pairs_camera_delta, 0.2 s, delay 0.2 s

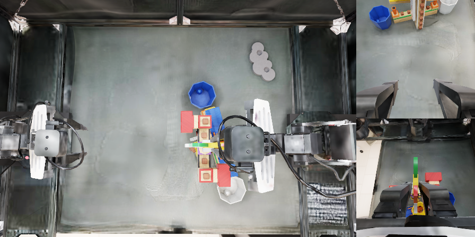R 76 53 475, -68 10 73, 0 -99 13, 10. L -231 54 583, 58 8 81, 0 99 -10, 50. Camera 864, 1 -10 -100

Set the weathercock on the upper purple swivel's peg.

R: position x=-1 y=+7 z=+24 rotation rx=+1.0 ry=+1.5 rz=-0.6 grip=-10 | L: position x=+1 y=+1 z=+6 rotation rx=+0.3 ry=-1.1 rz=+0.6 grip=+1
